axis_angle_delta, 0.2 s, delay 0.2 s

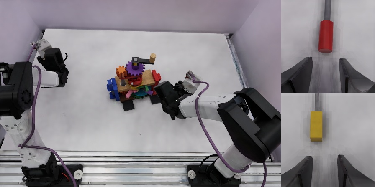R 346 -230 29, 69 -59 -41, -63 -77 5, 26. L 509 436 34, 68 65 -33, 69 -72 0, 29. Camera -2 3 704, 46 -3 -89, 0 -100 3

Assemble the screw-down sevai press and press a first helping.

right position: 1.2 0.3 0.7; rotation: 0.46 -0.88 -0.13 3.4; gripper: 2.7
left position: 0.0 0.0 0.0; gripper: 2.9
